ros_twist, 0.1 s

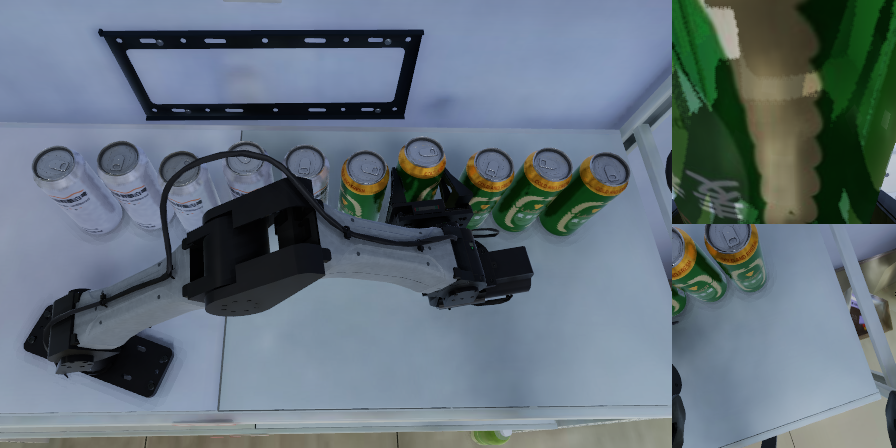R 278 -349 309, 47 2 -88, 4 -100 -1, 98. L 370 -35 116, 89 46 -4, -46 89 1, 66. Camera -22 -20 713, 42 11 -90, 33 -94 4

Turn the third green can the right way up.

right_twist: {linear: {x: 0.000, y: 0.000, z: 0.000}, angular: {x: 0.00, y: 0.00, z: 0.00}}
right_gripper: {position: 0.098}
left_twist: {linear: {x: -0.015, y: -0.015, z: 0.038}, angular: {x: -0.09, y: -0.04, z: -0.03}}
left_gripper: {position: 0.025}
